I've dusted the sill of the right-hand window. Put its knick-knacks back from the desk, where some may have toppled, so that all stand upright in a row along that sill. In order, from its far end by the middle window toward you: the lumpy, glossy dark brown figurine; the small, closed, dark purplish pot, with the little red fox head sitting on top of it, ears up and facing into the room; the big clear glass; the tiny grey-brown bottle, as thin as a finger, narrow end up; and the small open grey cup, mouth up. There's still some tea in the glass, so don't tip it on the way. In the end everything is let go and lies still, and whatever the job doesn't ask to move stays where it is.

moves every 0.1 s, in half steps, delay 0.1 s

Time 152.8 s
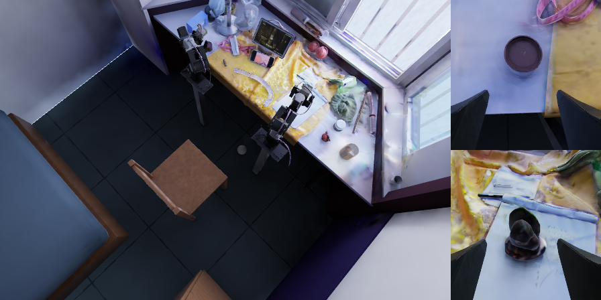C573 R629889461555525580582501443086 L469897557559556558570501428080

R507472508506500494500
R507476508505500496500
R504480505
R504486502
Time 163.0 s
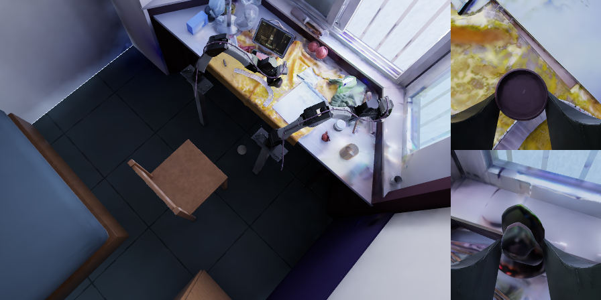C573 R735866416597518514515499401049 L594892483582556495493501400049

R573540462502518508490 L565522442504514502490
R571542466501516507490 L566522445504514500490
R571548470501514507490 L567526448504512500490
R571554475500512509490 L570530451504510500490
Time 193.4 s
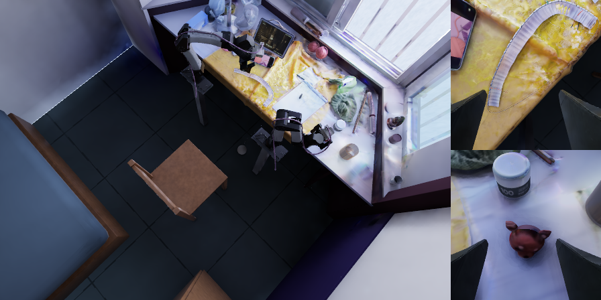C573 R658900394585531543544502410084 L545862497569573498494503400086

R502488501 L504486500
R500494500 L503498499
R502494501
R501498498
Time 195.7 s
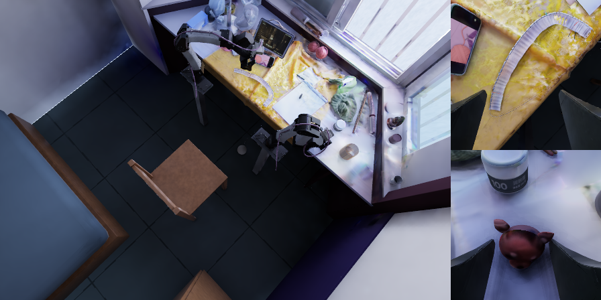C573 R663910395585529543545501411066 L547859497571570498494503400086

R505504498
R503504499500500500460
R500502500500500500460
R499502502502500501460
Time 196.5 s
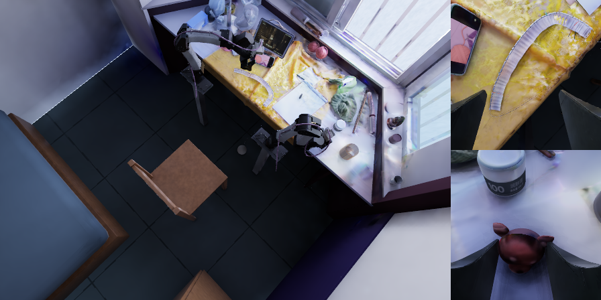C573 R665910395586529543544501410054 L547859497571570498494503400086

R497454501
R500428500
R507404499499500490490
R514392499497498485490
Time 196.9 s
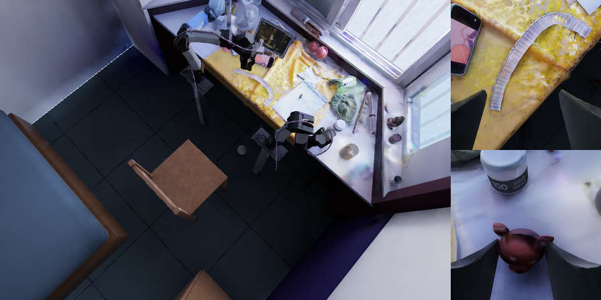C573 R662907395584535542543505410054 L547859497571570498494503400086

R514408499497498485490
R513424498499498486490
R509452500499498488490
R507466499499498490490
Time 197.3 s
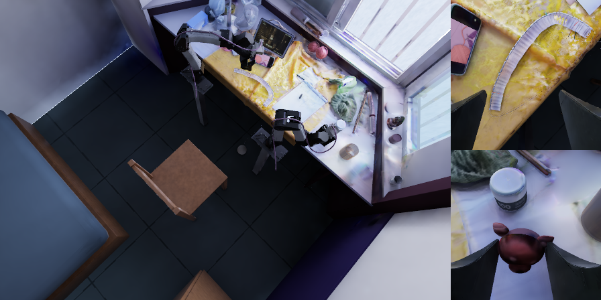C573 R664896395585532542543504410054 L547859497571570498494503400086

R505474498499498493490
R507474499498498492490
R507472499499498490490
R507474499499498490490
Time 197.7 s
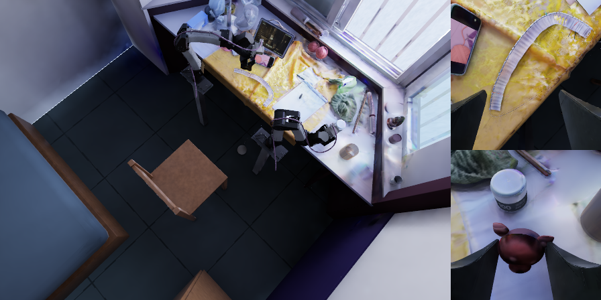C573 R664895395585532542543504410054 L547859497571570498494503400086

R504478500499498493490
R504486500
R502492501
hold
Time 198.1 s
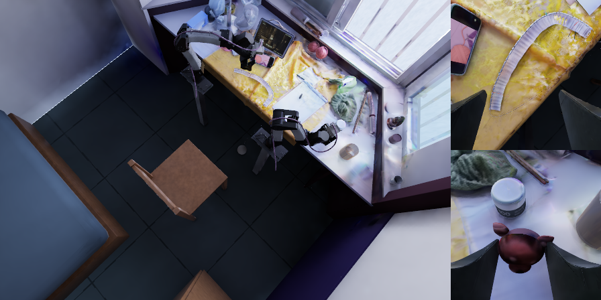C573 R665892395586530542544502410054 L547859497571570498494503400086

hold
hold
hold
hold
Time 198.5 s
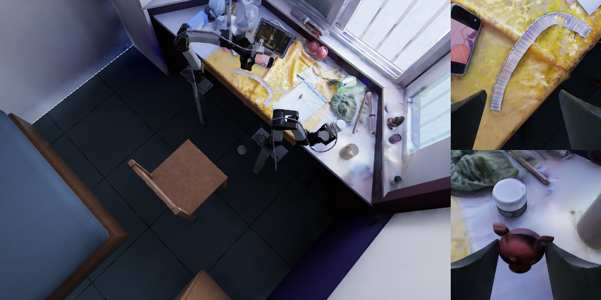C573 R665892395585529543545502410054 L547859497571570498494503400086

R514494496500504500490
R524488493500508500490
R551476486500518500490
R565476481501524503490
R576478477502530505490
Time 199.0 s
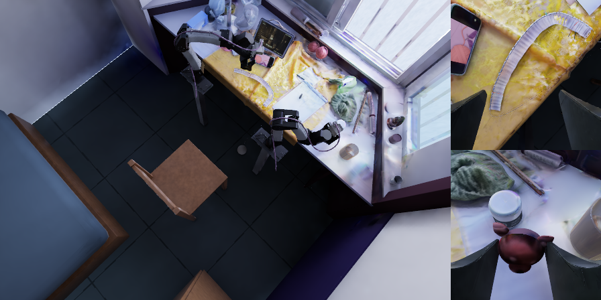C573 R670887394587527541543500410054 L547859497571570498494503400086

R579484472501532507490
R581486473501532507490
R581486471501532507490
R581488473502532508490
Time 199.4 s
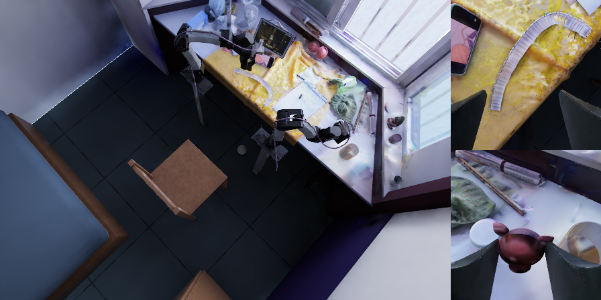C573 R683881392591527531532499405054 L547859497571570498494503400086

R581488473502532505490
R581490476502530505490
R581494476502530505490
R583494477502528505490
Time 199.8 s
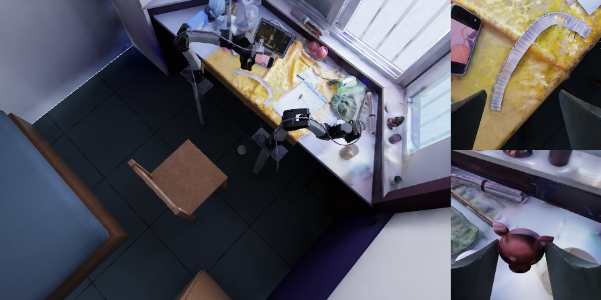C573 R696875389594527520521500402054 L547859497571570498494503400086

R583496477502528505490
R582496478502526505490
R584498479502526505490
R583500481502524505490
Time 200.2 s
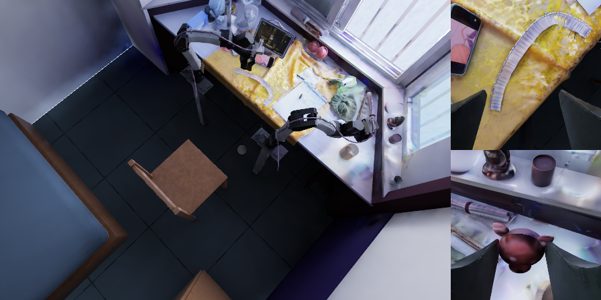C573 R710871387596528510510500401054 L547859497571570498494503400086

R584500484502524505490
R584502484502524505490
R584504484503524504490
R584510484503522504490
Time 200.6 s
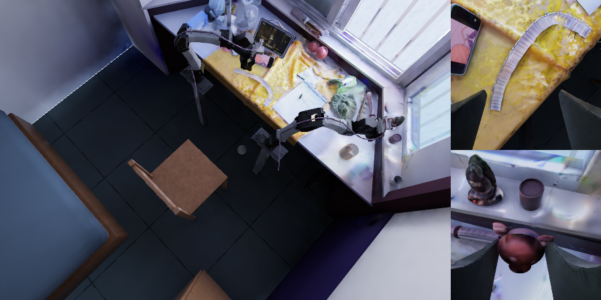C573 R724867385596528501502500400054 L547859497571570498494503400086

R585516485502520505490
R585520485502520505490
R586528488500516504490
R585534489501514503490
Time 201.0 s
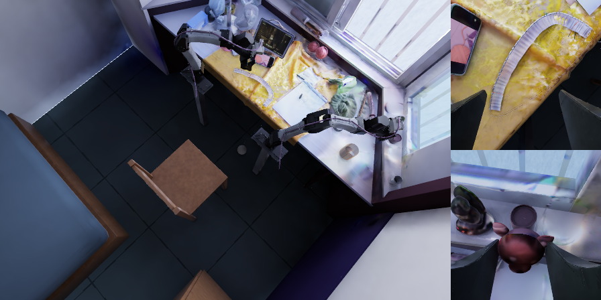C573 R738864383596528495494500400054 L547859497571570498494503400086

R578542490500512504490
R557544492502510505490
R542548493502510505490
R535550494502508505490
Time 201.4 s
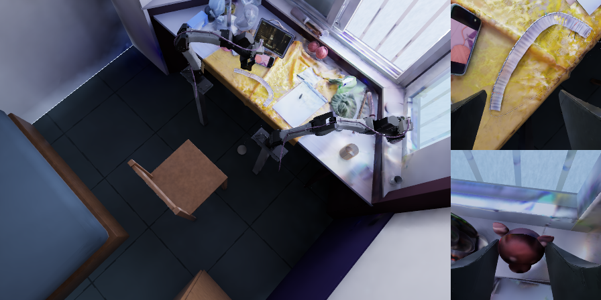C573 R750866382596528492492500400054 L547859497571570498494503400086

R533554493500508504490
R523554494502506505490
R512558495501506507490
R507556495501506507490
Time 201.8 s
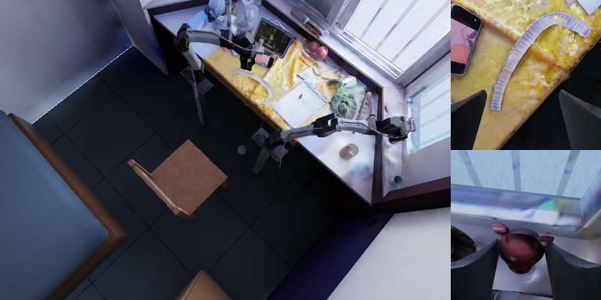C573 R754868382596527491491500400054 L547859497571570498494503400086

R506554494501506507490
R506560494501506507490
R506564494502506505490
R505568496502506505490
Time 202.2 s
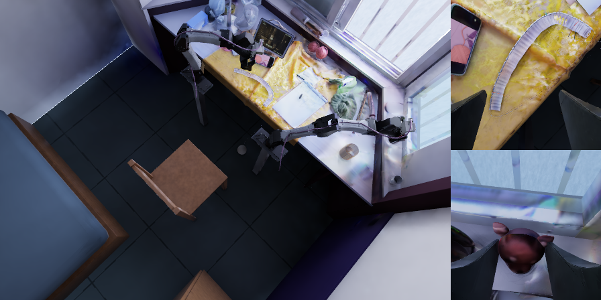C573 R755868382596527491491500400054 L547859497571570498494503400086

R500576496501506510490
R498584495500506513490
R498580495500506513490
R498576495501506512490
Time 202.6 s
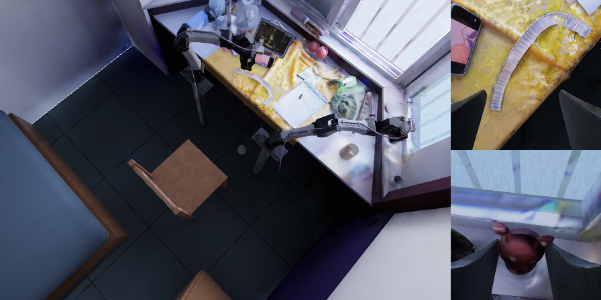C573 R755868382596525491491500400054 L547859497571570498494503400086

R498576495501506512490
R498578495500506513490
R498576495500506513490
R497566496501506512490
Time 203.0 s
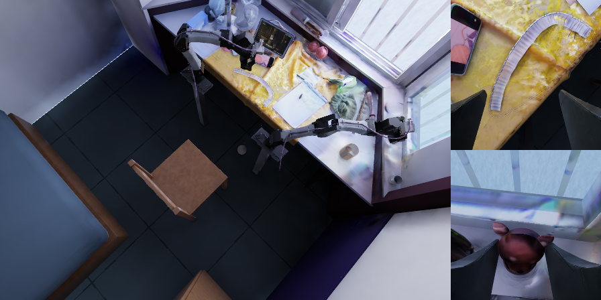C573 R755871382596526491490500400054 L547859497571570498494503400086

R496542498501504507490
R497524501
R497522501499502506490
R497522501499500506490
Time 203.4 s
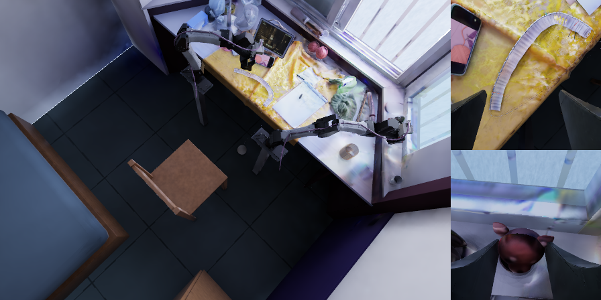C573 R755875381596527489488500401054 L547859497571570498494503400086

R497522501
R497520501
R497520501
R497520501
R497518501
R499516502
R499516502
R499514502
R499514502501500503528
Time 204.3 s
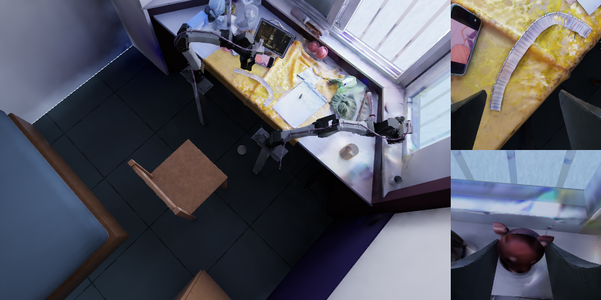C573 R755875381595527488488500401054 L547859497571570498494503400086

R499514502501500503528
R500510500501500503523
R506458501501500489500
R509418500501500482500
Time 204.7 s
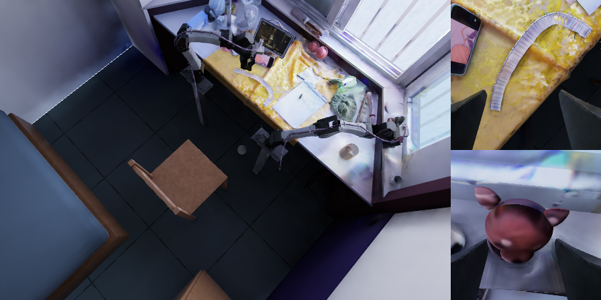C573 R753887381592537488488499401081 L547859497571570498494503400086

R509420500501500482500
R509420500501500482500
R496414503500500484500
R482410504500500484500
R444396506500500487500
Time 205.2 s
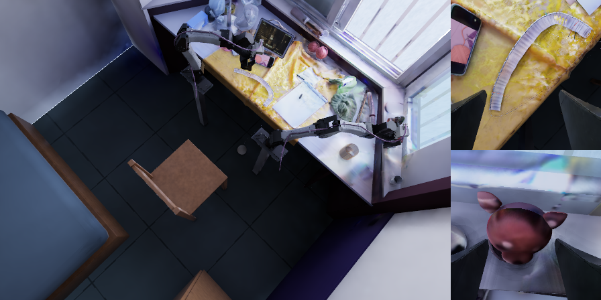C573 R753885381593535488488500401081 L547859497571570498494503400086

R413394510500500491500
R403408507499500493500
R410424503500500491500
R414448499
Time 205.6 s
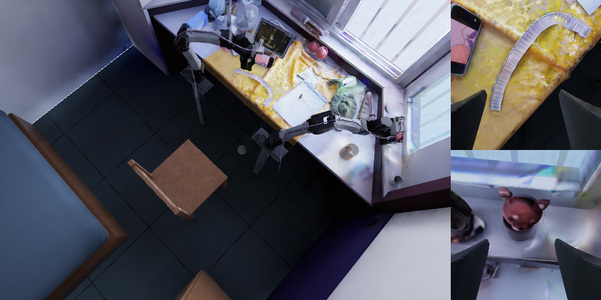C573 R741871383594531489489500401081 L547859497571570498494503400086

R414480495
R413494492
R413498489
R412498486
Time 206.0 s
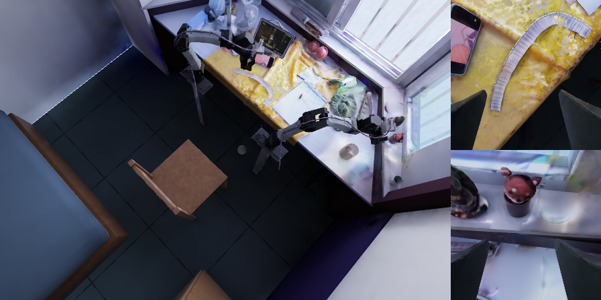C573 R726869383594531489489500401081 L547859497571570498494503400086

R411498484
R412500482
R414502483
R413504480
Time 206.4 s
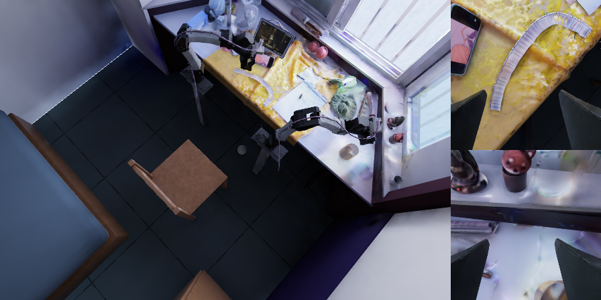C573 R712871382595531489489500401081 L547859497571570498494503400086

R415506477
R415510477
R417516478
R416520479
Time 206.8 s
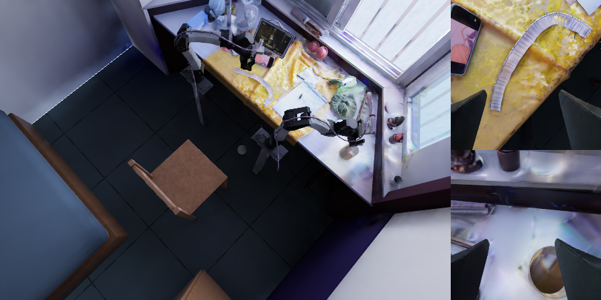C573 R697873380595530489488500401081 L547859497571570498494503400086

R420530480500498500506
R423536479498500499506
R425542480
R431554481
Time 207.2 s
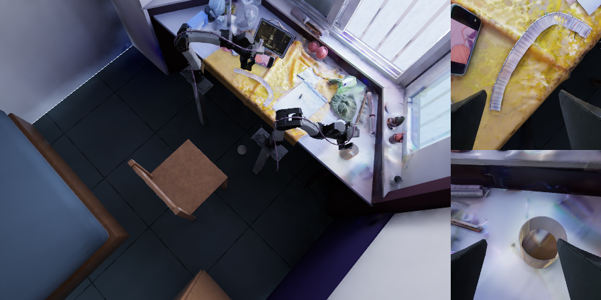C573 R684878377595529488487501401086 L547859497571570498494503400086

R442554480499500502500
R453554481
R460548485
R473530490500500500500
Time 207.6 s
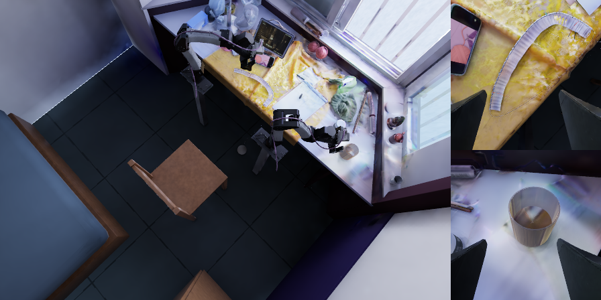C573 R675886375595529487486500401086 L547859497571570498494503400086

R480530491
R485532490
R485540490
R484546491501500507500
